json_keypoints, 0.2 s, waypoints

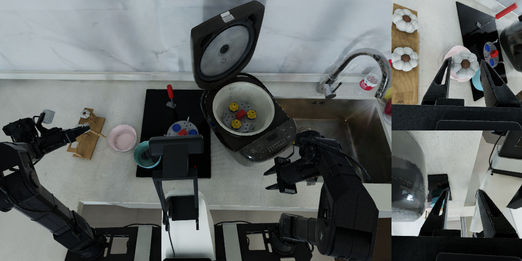R 138 -275 396, -6 45 -89, -99 5 9, 40. L 353 364 384, 63 -58 -51, -24 -77 59, 38. Camera 20 -43 1116, 39 0 -92, -3 -100 -1
{"right": {"points": [145.2, -328.5, 502.9, 167.7, -276.3, 393.0, 107.7, -273.5, 398.6]}, "left": {"points": [276.6, 434.4, 444.6, 345.8, 341.8, 401.1, 359.7, 387.0, 366.5]}}

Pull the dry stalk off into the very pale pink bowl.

{"right": {"points": [148.1, -304.4, 516.4, 167.2, -247.7, 408.2, 107.8, -247.1, 414.5]}, "left": {"points": [280.2, 429.6, 437.6, 354.9, 349.7, 387.0, 358.9, 364.3, 373.9]}}
